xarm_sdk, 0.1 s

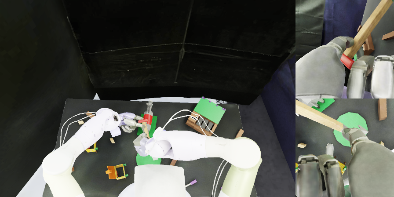R 375 22 220, 48 -21 -85, -2 -97 23, 33, tips -42 -82 196, -38 -120 194, -18 -81 94, 4 -77 91, 19 -89 78. L 477 35 223, -48 -86 -14, 53 -16 -83, 13, tips -39 90 190, -38 112 191, -19 77 97, 5 76 97, 19 85 80. Camera 75 38 1285, 47 -2 -88, -2 -100 1
right.set_servo_cartesian([375.0, 22.3, 219.8, 164.8, -27.9, 6.2])
right.set_gripper_position(298)
right.move_thumb(-41.7, -81.8, 195.6)
right.move_index(-38.3, -120.4, 194.0)
right.move_middle(-17.8, -80.9, 93.7)
right.move_ring(3.8, -77.5, 91.1)
right.move_little(19.0, -89.1, 77.6)
left.set_servo_cartesian([477.4, 34.7, 222.6, -99.8, 32.5, 145.6])
left.set_gripper_position(119)
left.move_thumb(-38.6, 90.1, 190.4)
left.move_index(-38.2, 111.9, 191.0)
left.move_middle(-19.2, 77.2, 97.3)
left.move_ring(4.6, 75.9, 97.2)
left.move_little(18.6, 85.4, 80.4)

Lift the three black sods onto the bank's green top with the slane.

right.set_servo_cartesian([376.6, 20.8, 220.0, 165.7, -27.0, 3.7])
right.set_gripper_position(321)
right.move_thumb(-41.7, -81.9, 195.6)
left.set_servo_cartesian([477.5, 34.7, 222.8, -99.8, 32.5, 145.6])
left.set_gripper_position(0)
left.move_index(-38.0, 111.6, 190.8)
